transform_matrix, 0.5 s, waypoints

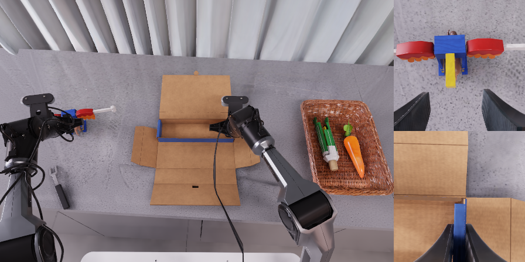R 445 -125 64, 38 1 -92, 0 -100 -1, 8. L 409 395 150, 56 12 -82, 21 -98 0, 46. Camera -3 -10 854, 49 0 -87, 1 -100 0
right matrix: 0.924 0.001 0.382 0.445 -0.001 -1.000 0.007 -0.125 0.382 -0.006 -0.924 0.064; gripper: 0.008
left matrix: 0.802 0.208 0.560 0.409 0.172 -0.978 0.117 0.395 0.572 0.003 -0.821 0.150; gripper: 0.046

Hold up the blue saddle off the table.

right matrix: 0.924 0.001 0.383 0.448 -0.002 -1.000 0.007 -0.123 0.383 -0.007 -0.924 0.032; gripper: 0.000
left matrix: 0.803 0.218 0.555 0.432 0.179 -0.976 0.123 0.405 0.569 0.000 -0.823 0.118; gripper: 0.034
